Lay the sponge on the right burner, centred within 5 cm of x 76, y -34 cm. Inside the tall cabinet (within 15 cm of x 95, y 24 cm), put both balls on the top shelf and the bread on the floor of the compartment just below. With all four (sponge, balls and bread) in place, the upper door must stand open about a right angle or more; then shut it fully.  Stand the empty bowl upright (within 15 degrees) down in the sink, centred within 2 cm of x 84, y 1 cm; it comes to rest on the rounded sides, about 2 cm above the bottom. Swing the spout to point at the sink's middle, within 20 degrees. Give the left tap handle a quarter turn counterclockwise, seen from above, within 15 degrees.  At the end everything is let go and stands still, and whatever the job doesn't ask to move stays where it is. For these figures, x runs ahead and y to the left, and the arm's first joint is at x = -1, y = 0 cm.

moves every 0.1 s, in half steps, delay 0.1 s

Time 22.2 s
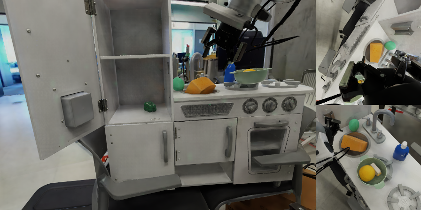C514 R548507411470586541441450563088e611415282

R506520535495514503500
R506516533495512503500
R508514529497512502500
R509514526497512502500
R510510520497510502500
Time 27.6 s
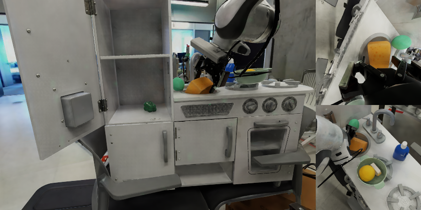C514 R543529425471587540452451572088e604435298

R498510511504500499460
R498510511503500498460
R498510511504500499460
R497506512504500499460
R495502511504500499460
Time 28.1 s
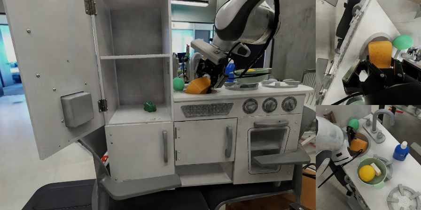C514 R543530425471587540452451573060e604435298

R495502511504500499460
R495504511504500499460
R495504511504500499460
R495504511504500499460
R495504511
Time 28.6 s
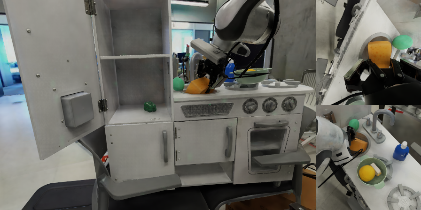C514 R543530426471587540452451573052e604435298

R495504511
R497504510
R497504510
R497502507
R499500506
R501500504
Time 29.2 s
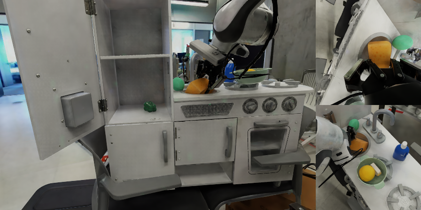C514 R543530426472587541451450572051e603436298

R501500504
R501500504
R501500504
R501500504
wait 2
R501492502
R500486500
R502466496501502502490
R503448493
R505418487501504502490
R508396480501506502490
R509376471500506500460
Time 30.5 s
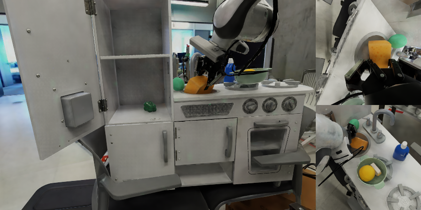C514 R543527428471586543452448571047e603435298

R510366463500506500460
R521370453497506500460
R531384443494506499490
R556412440498512501490
R578434441504520502490
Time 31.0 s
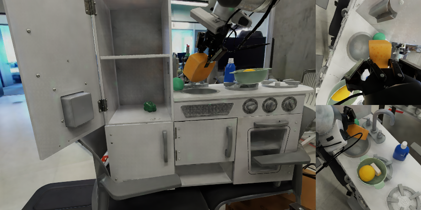C514 R544502429471582549457443570047e604425291

R582458443506522501490
R591472445508524504490
R594476445511526505490
R601476445511528505490
R578482447507520503490
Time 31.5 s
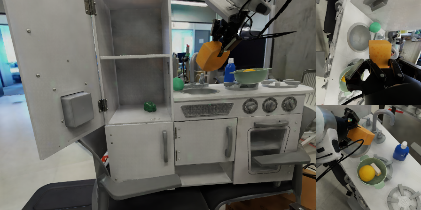C514 R558494427476577559469437571047e606416283

R578482447507520503490
R579480448509522506490
R590478450512526506490
R598482454513526505490
R599484456512526503490
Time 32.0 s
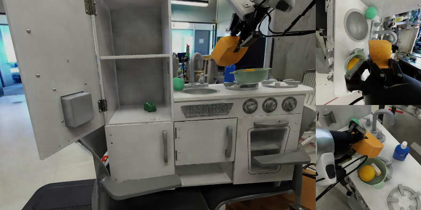C514 R574490425483571569482429568047e608411277

R594488460512524503490
R593496468510520503490
R590502475510516503490
R591506479508514501490
R591510486510512500490
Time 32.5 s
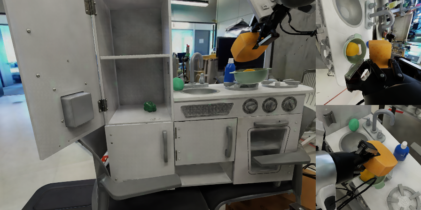C514 R593487425492563577493422563047e608409274

R591516494510512500490
R589522500511512502490
R563522499507508503490
R564524501507510503490
R568520505507510503490
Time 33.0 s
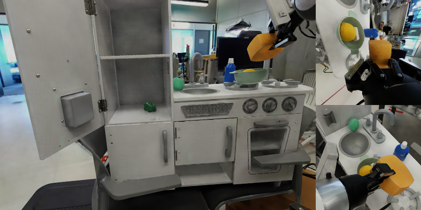C514 R610489427499557582497418557047e611410276

R580518512510512503490
R563516509507510503490
R568518515508510504490
R570520519510512503490
R577520521512512503490
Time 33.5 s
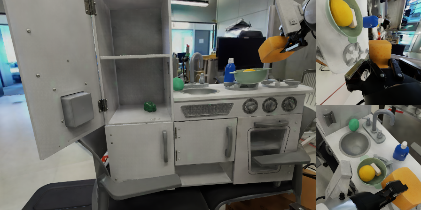C514 R621491429504553585500415553047e613413280

R569538524510512503490
R557554525510510503490
R527568525505506504490
R504570519
R490564517
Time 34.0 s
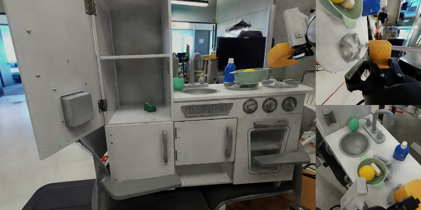C514 R633497433509547588504412547047e615420287

R488542511
R489532508
R494526505
R497526502
R499526498
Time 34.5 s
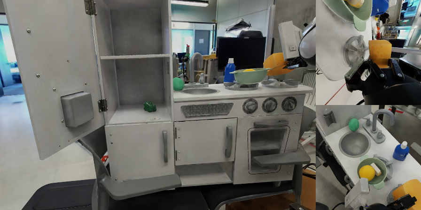C514 R631507435509547588505412547047e614426292

R499518498
R500518497
R500518497
R502516496
R502516496
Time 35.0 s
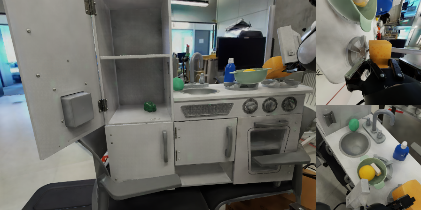C514 R631511436509547588505412546047e614428294

R502514496
R501512494
R501512494
R501510494497500500540
R501510494497500500540
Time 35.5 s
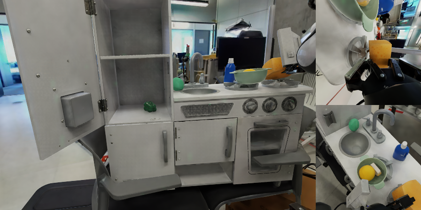C514 R631511436509546588505411546047e614429295

R503510493497500500540
R503510493497500500533
R503506493498500501524
R501506494498500501514
R501504494500500500505
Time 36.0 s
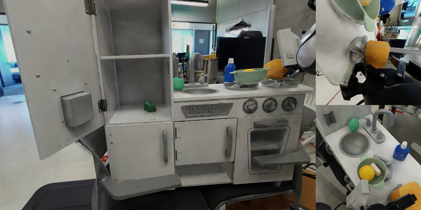C514 R631512436509546588505411546086e614429295

R501504494
R501504494
R503504493
R503504493
R503504493
R501504494
R501504494
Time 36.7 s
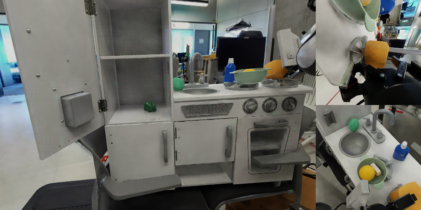C514 R631512436509546588504411546088e614430295

R501502494
R501502494
R499502496
R499502496
R499502496
R499502496
R499502496
R499502496
R501502494
R501502494
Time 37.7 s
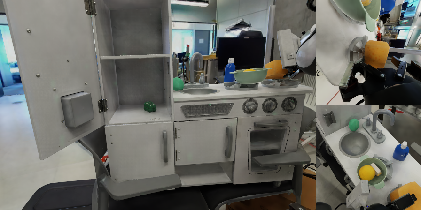C514 R631513436509546588505411546088e614430295

R501500494
R501500494
R499500496
R499500496
R499500496
R501500494
R501500494
R501500494
R499500496
R498500494
R499500496
R499500496
R499500496
R499500496
R499498496
R500496490
R498494484
R498490470
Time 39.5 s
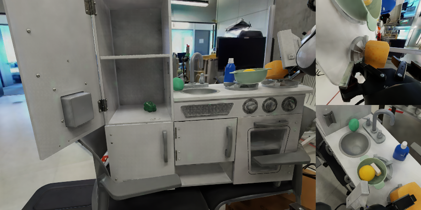C514 R631513436509546588505411546088e615429295

R496486456
R492478437
R490470421
R479438416
R469408416
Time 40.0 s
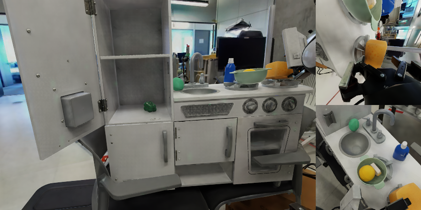C514 R631511429509545589504411544088e615425291

R460388423493500500500
R456380428492500499500
R457412437480490492500
R462442446470482485500
R471472457465476478500
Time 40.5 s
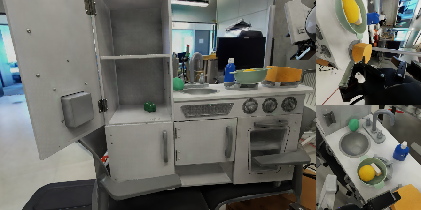C514 R624494421508545589502411545088e611413279

R476488466463474475500
R476496473463472472500
R475500476463472472500
R476496483464472474500
R477494489466472473500
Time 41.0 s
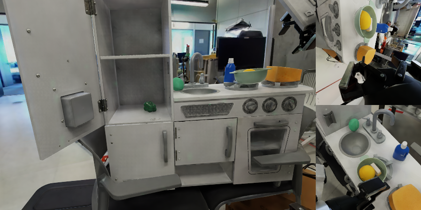C514 R616491415501564577479425562088e613405268

R478492494465472471500
R477492495463470470500
R476494497463470470500
R476494500463470470500
R480496502463468470500
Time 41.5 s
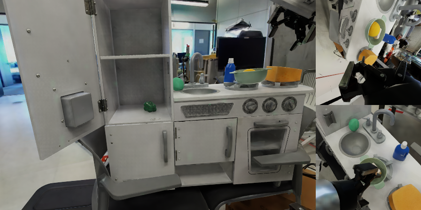C514 R609491413499579562455444570088e614404266

R480496507466466470500
R481500514469462473495
R481506518471460477495
R482508523472458478494
R480510524472456481500
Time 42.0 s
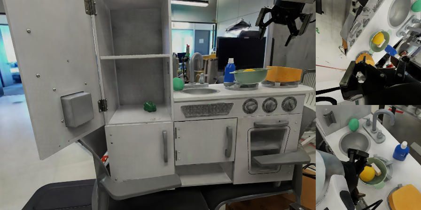C514 R601490411499589546431467564083e613405268

R477510526473456483495
R474508529471456484500
R472508530472456485495
R472508530472458485500
R473508531474458484495
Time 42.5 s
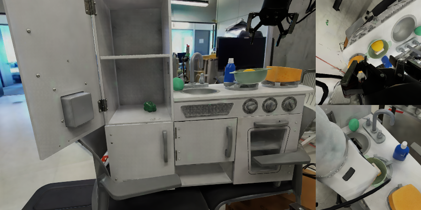C514 R594492413498595530412484544075e612410276

R475508533473458483500
R479512532474460481495
R482518533476462480500
R496526532484476484500
R507530530491488487500
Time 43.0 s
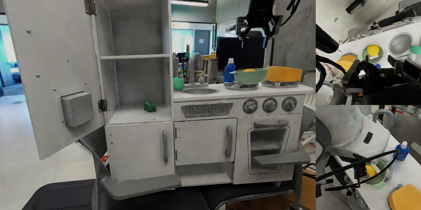C514 R587494415498599515402495519068e610419286

R516528526495496489500
R520524518496500491500
R519516513497502490500
R520514510497504490500
R520514510499504491500
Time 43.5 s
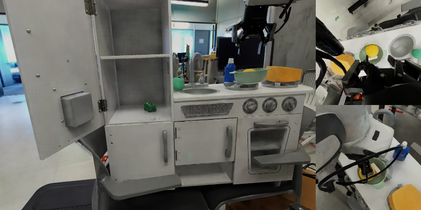C514 R585499417498599512401496514068e609424291

R520514510499504491500
R520510510499504491500
R520506510500504490500
R520504510500504490500
R520502510500504490500
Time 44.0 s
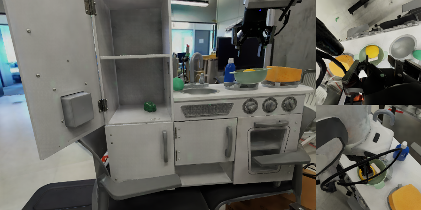C514 R585501417498599511401497514068e609425292

R520500510500504490500
R520500510500504490500
R520500510500504490500
R520500510500504490500
R520502510500504490500
R516502508500504493500
R511502505499506496500
R511500502499506496500
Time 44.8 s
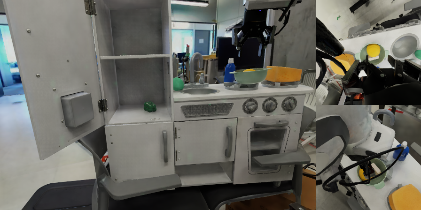C514 R587501418500599512401499513068e609426292

R510500500499506496500
R510500500499506496500
R510500500499506496500
R510500500499506496500
R509500499499504496500
R506500498
R504500499
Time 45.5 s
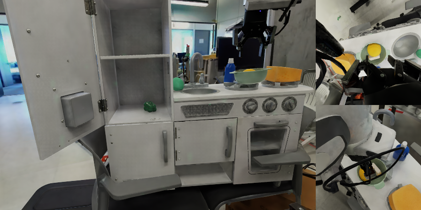C514 R587501419501599512401500514068e609426292

hold
R504498499
hold
hold
hold
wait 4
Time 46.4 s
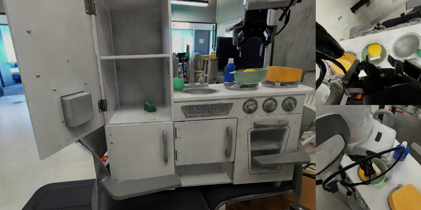C514 R588501419502599512401500515068e608426293

R500506500498502501500
R501510502498504501500
R505522504495508503500
R506532505495510506500
R506546508493512507500
R504554509493514510500
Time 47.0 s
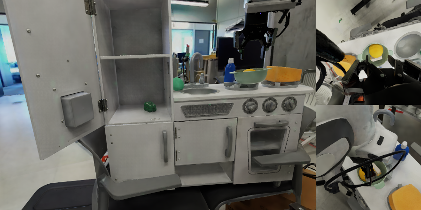C514 R589504419503599510402501519068e608428294

R499558508495510511500
R496554508497506510500
R493536507499504508500
R491528511501502509500
R491522511503502508500
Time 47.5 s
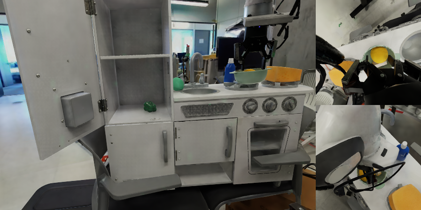C514 R591514419502600505403501524068e609433297

R491522511503502508500
R491518509503502508500
R491518509505500506500
R493518510505500506500
R491518509505500506500
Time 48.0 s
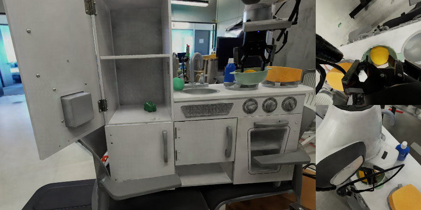C514 R590518419502600505403501524068e609435298

R493518507505500506500
R494516505505500506500
R494510505502500506500
R494506502502500506500
R494504502502500506500
